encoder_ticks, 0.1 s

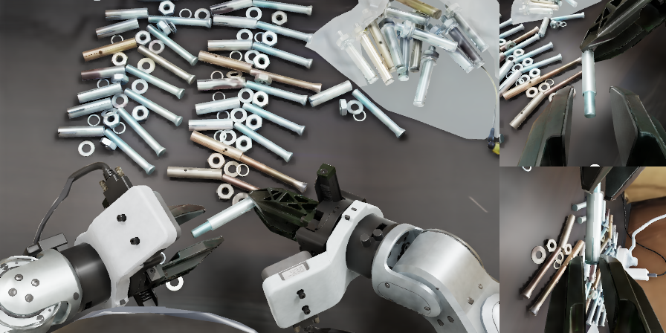R joints -24 -30 17 -6 -40 -29 42, 270 -13 90, 38 79 -48, 49 27 83, 10. L joints -15 54 -23 -40 -44 36 -8, 238 36 100, 51 -72 -47, -82 -58 1, 25. Camera 85 -19 759, 31 3 -95, 9 -100 0
1771,1711,2244,1975,1590,1715,2531,10,1880,2666,1785,1598,1548,2458,1958,25

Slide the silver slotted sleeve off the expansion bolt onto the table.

1771,1711,2244,1975,1590,1715,2531,0,1853,2641,1760,1621,1562,2469,1967,24
